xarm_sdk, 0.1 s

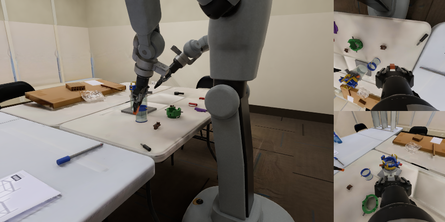R 432 -50 148, 59 38 -71, 53 -85 0, 31. L 322 269 109, 38 -16 -91, -14 96 -23, 22. Camera -246 975 371, 49 -82 -29, -86 -51 0
right.set_servo_cartesian([432.1, -50.1, 148.5, -179.8, -44.7, 32.1])
right.set_gripper_position(256)
left.set_servo_cartesian([321.9, 269.3, 109.3, -165.5, 20.2, -166.4])
left.set_gripper_position(180)

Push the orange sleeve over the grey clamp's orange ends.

right.set_servo_cartesian([432.3, -50.1, 148.7, -179.8, -44.8, 32.2])
right.set_gripper_position(264)
left.set_servo_cartesian([329.9, 259.7, 115.1, -163.8, 23.5, -167.8])
left.set_gripper_position(0)
